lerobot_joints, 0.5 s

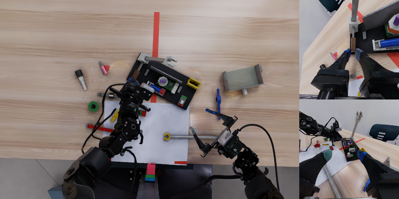R joints 4 41 -51 48 16 22 68, 242 -140 110, 63 77 -3, 77 -63 0, 69. L joints -17 -13 51 58 0 24 19, 366 83 37, 83 -2 -56, -37 -77 -52, 12. Camera 222 20 1209, 7 0 -100, 4 -100 0
{"right_j1.pos": 4.0, "right_j2.pos": 41.2, "right_j3.pos": -50.9, "right_j4.pos": 47.5, "right_j5.pos": 16.2, "right_j6.pos": 21.9, "right_j7.pos": 67.8, "right_grip.pos": 74, "left_j1.pos": -16.7, "left_j2.pos": -12.8, "left_j3.pos": 51.2, "left_j4.pos": 58.1, "left_j5.pos": 0.2, "left_j6.pos": 24.3, "left_j7.pos": 18.8, "left_grip.pos": 13}

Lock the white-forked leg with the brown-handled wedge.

{"right_j1.pos": 4.0, "right_j2.pos": 41.2, "right_j3.pos": -50.9, "right_j4.pos": 47.5, "right_j5.pos": 16.2, "right_j6.pos": 21.9, "right_j7.pos": 67.8, "right_grip.pos": 75, "left_j1.pos": -19.6, "left_j2.pos": -10.0, "left_j3.pos": 50.8, "left_j4.pos": 53.1, "left_j5.pos": -0.4, "left_j6.pos": 23.5, "left_j7.pos": 17.3, "left_grip.pos": 0}
